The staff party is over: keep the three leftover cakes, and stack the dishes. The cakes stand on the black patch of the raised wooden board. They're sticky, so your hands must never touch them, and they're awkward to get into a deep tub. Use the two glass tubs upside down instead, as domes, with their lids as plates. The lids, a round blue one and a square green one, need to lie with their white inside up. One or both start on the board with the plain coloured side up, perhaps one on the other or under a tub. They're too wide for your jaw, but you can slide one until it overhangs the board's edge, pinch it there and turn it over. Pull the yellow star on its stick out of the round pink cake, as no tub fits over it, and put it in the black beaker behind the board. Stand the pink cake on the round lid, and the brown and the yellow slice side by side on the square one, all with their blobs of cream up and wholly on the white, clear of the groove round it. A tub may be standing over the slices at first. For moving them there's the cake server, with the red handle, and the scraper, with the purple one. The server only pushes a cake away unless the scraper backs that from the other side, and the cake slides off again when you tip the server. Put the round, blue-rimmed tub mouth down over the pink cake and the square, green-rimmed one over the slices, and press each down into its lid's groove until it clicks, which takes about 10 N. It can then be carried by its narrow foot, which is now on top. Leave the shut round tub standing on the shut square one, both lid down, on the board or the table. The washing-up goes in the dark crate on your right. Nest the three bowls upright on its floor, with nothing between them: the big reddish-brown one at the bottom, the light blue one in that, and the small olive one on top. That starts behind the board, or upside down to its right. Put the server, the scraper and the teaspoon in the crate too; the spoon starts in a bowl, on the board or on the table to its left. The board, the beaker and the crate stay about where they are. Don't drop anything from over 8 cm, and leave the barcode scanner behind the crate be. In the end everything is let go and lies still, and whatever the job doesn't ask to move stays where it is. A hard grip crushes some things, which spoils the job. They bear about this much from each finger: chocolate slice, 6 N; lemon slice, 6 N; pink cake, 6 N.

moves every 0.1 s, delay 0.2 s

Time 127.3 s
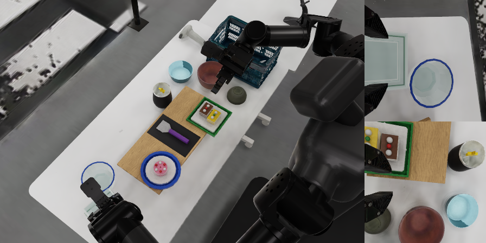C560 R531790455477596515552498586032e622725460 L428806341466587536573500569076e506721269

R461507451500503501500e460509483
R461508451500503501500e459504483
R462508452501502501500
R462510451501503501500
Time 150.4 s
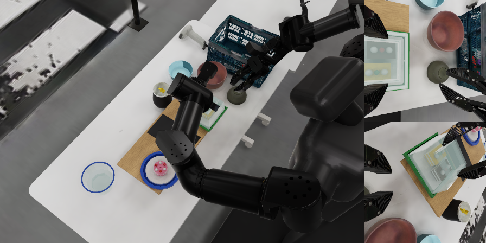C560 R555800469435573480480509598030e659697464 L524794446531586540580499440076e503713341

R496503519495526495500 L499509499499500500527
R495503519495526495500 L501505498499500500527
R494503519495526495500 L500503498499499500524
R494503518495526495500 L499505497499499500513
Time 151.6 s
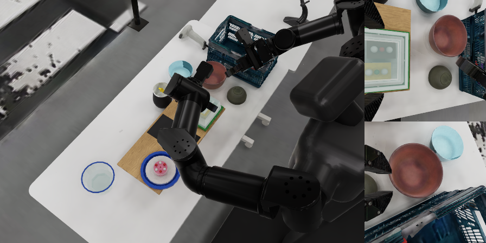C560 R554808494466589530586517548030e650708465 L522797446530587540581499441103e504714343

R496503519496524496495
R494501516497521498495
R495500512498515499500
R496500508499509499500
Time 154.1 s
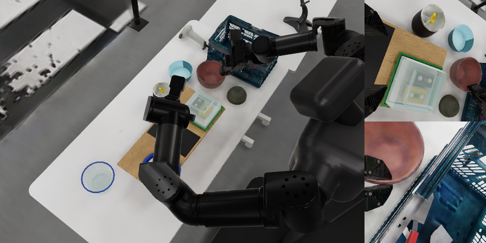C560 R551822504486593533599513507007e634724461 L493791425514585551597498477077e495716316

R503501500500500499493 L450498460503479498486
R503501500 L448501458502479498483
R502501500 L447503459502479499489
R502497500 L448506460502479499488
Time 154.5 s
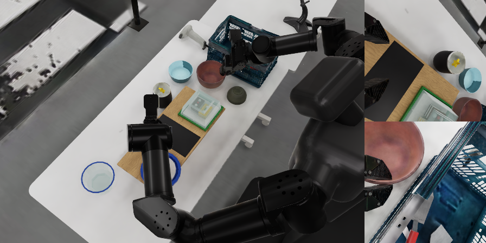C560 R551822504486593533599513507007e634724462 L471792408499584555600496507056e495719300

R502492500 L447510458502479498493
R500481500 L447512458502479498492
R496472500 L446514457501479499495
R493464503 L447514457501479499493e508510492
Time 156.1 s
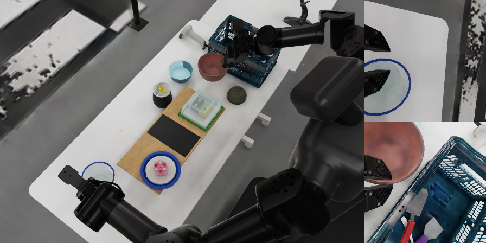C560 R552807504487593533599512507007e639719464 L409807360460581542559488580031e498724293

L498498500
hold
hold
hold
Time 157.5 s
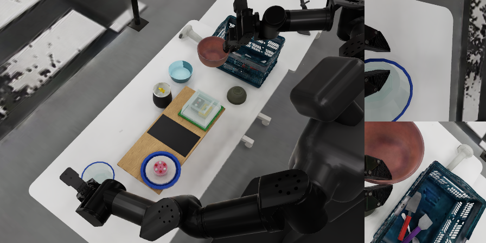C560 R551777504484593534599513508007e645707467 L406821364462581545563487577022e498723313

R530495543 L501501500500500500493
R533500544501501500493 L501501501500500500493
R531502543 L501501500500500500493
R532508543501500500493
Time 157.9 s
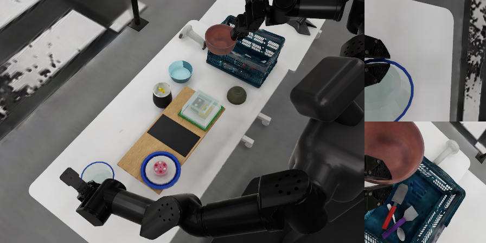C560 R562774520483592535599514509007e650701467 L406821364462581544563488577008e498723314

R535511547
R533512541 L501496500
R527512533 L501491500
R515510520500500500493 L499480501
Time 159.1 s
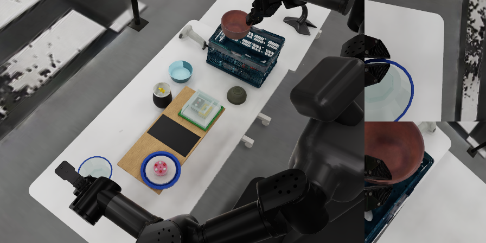C560 R579780543483591537598515510007e650700468 L406807363462582543563488577008e496721299

L498498501
L498498500
hold
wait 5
R497522499
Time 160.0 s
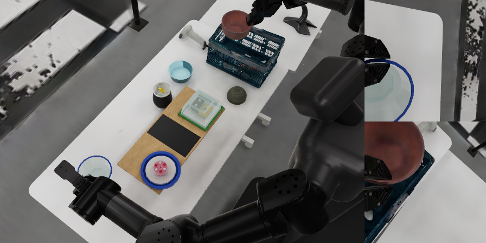C560 R579780543483592536598514510007e649701467 L406806364462581544563488577008e496721299

R495543497
R498556494
R501554498
R502551501
R502551500
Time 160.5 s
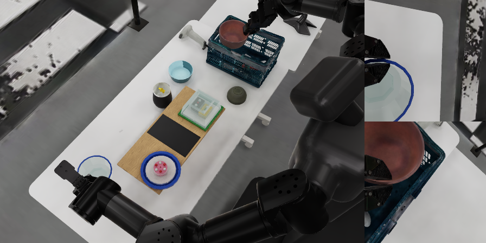C560 R578799542482591536598515511007e645708467 L406806364462581544563488577008e496721299

R503544500
R503536500
R502524502
R500516502
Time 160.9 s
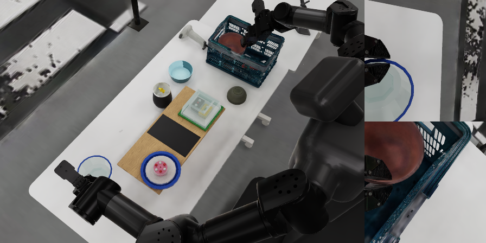C560 R578817542482592536598515510007e638715465 L406806364462581544563488577008e496721299

R500506502500500500514
R501503500500500500514
R501503498500500499512
R501503498500500499505
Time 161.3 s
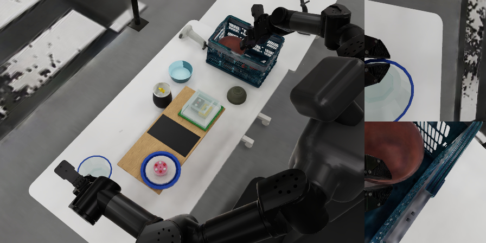C560 R578821543482591536598516510016e635718465 L406806364462581544563488577008e496721299

R502502499
R502502499
R501502499
R501502499
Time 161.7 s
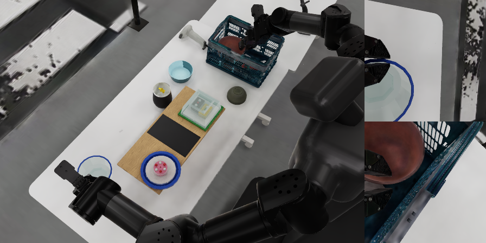C560 R578821543482591536598515510020e635718465 L406806364462581544563488577008e496721299

R501489499
R501475500
R499467502
R497468501e515491501
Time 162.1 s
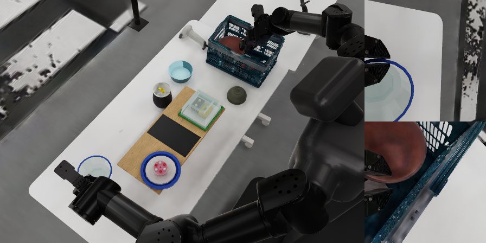C560 R579817542483592536599514510020e637717465 L406806364462581544563488577008e496721299

R497482499e509498499
R497493501
hold
hold
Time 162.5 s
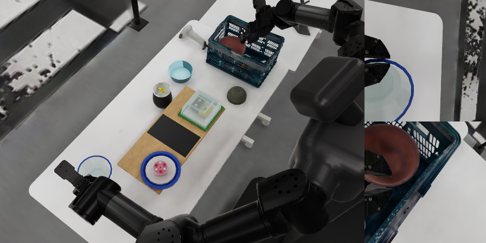C560 R578809542483592536598515510020e642714466 L406806364462581544563488577008e496721299

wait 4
R486479493501499501500
R472459487501498501500
R463449484501497502500
R462450484502497502500
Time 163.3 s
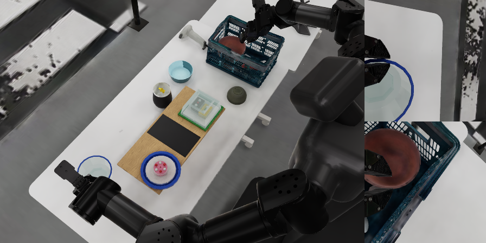C560 R574801540483591536598514511020e643712466 L406806364462581544563488577008e496721299

R460458483502497502500
R457465481501497502500
R450478477501497502500
R445486476502498503500
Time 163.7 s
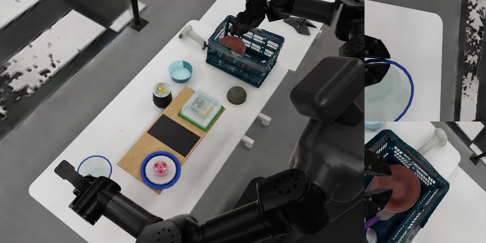C560 R558785533480591537598515515020e640711467 L406806364462581544563488577008e496721299

R447502474501498502500e467523494
R450513475501497501500e464524491
R457528478
R464535482501498501500
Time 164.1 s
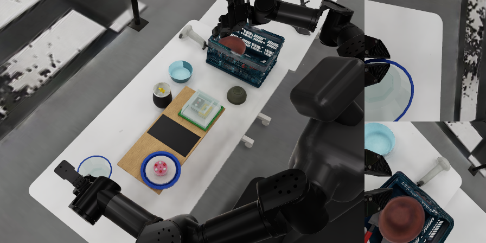C560 R536784523477589539597517519020e628717465 L406806364462581544563488577008e496721299

R469545483501498501505
R471551484501498501505
R476547486
R481539489500499500500
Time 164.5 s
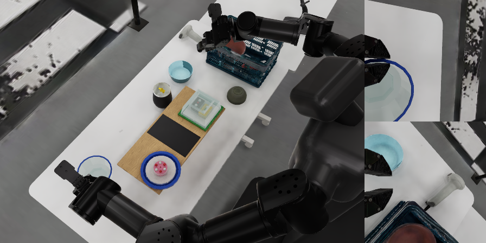C560 R521801517473588540596519522024e615725460 L406806364462581544563488577008e496721299

R487525495
R493516497
R497506501
R499502500
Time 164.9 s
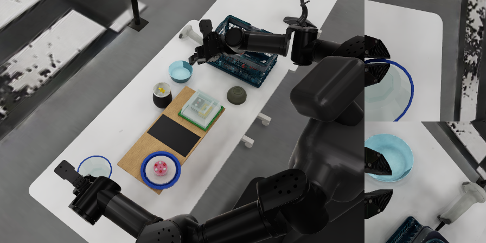C560 R515813513473588540595519523025e607728456 L406806364462581544563488577008e496721299

hold
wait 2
R497513502
R493525504
R495529503
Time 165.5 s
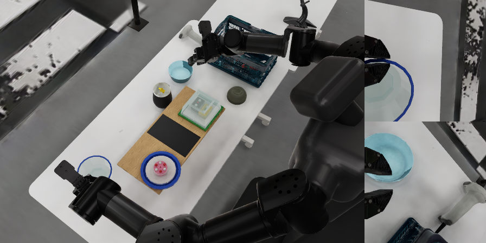C560 R514815514472587540595520523025e602728454 L406806364462581544563488577008e496721299

R497525504
R499519504
R499513503
R501506503501500499475
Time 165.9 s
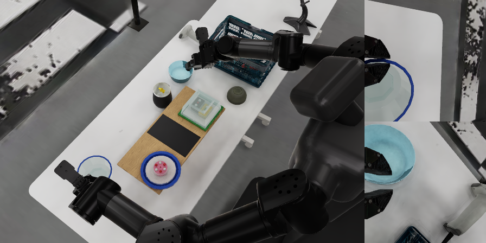C560 R512825514472588539595520523025e592727449 L406806364462581544563488577008e496721299

R502501502501500499475e498500499
R502500501500500500484
hold
hold
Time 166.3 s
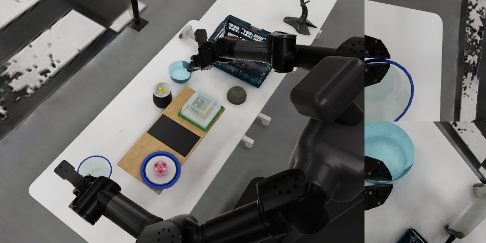C560 R511827515472587540595519524005e587726447 L406806364462581544563488577008e496721299

hold
R500495500
R500491500
R499481500
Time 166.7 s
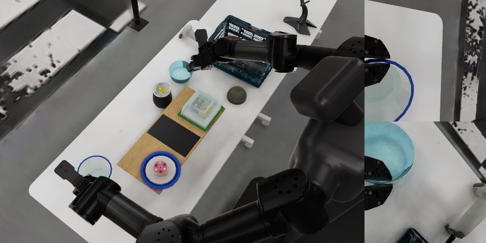C560 R512826515473588540595519523005e590727448 L406806364462581544563488577008e496721299

R499475499
R497469500
R496467498
R497479499
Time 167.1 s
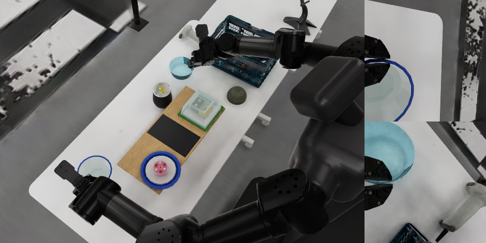C560 R512817515473588540596518523005e597727452 L406806364462581544563488577008e496721299

R498493499
hold
hold
hold
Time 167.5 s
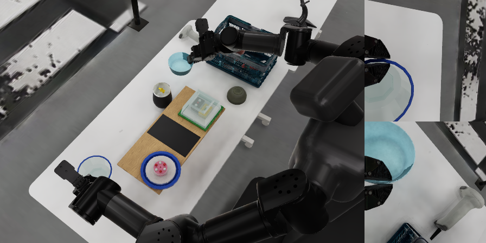C560 R512812515472588540595519524005e602726455 L406806364462581544563488577008e496721299

hold
R507479513501501499496
R514460525
R515447534501501499496
R515448532501501499496
R516451529501501499496
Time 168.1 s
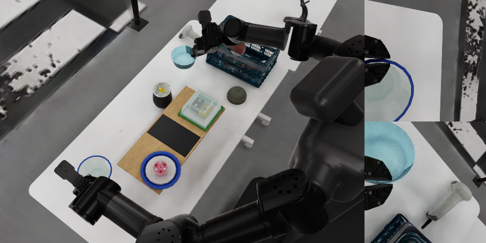C560 R518800523476588540596516522005e605722459 L406806364462581544563488577008e496721299

R520454529501502499496
R527463526501502499496
R534471523501501499496
R545485519500501498496
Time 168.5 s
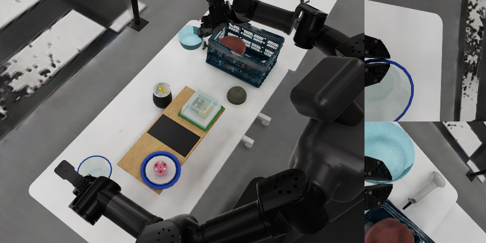C560 R527782534478588541597514520005e612714465 L406806364462581544563488577008e496721299

R551493516500501498496e538500505
R556499513501501497496e542501503
R556500512
R557501512500501498496
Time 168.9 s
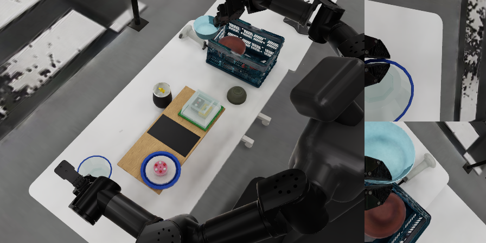C560 R547778541482589542598511519005e626711468 L406806364462581544563488577008e496721299

R557501512500502498496
R548508510501501498496
R541514508501501498496
R526528502500501498496
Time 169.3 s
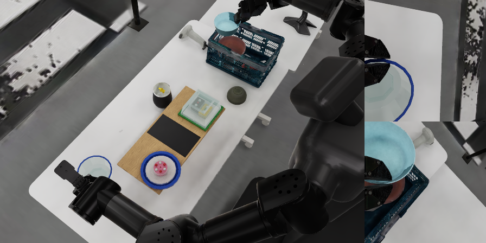C560 R570778546485589543598509517005e641708468 L406806364462581544563488577008e496721299

R515537501500501497496
R501551495
R493558493500501498496
R493555493e476530491
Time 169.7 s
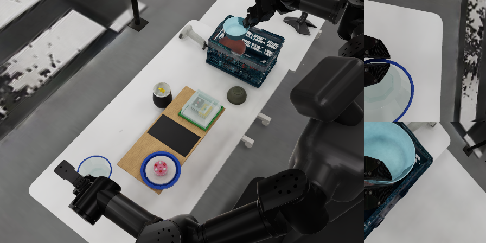C560 R577792546488589544599506516005e643711466 L406806364462581544563488577008e496721299

R495549495499501499496e477526491
R499533499
R500522500
R500509502500500500514
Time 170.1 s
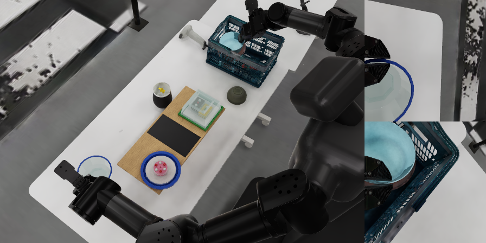C560 R574812544490590543599504515005e636720464 L406806364462581544563488577008e496721299

R499503500500500500507
hold
hold
hold
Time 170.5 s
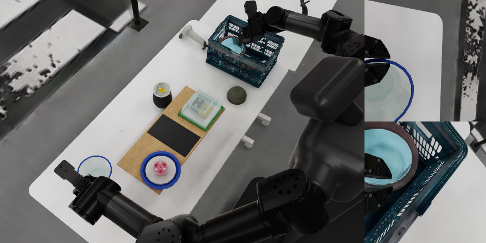C560 R574814545490589544599504515011e634721463 L406806364462581544563488577008e496721299

hold
R501489500
R501476500
R499468502
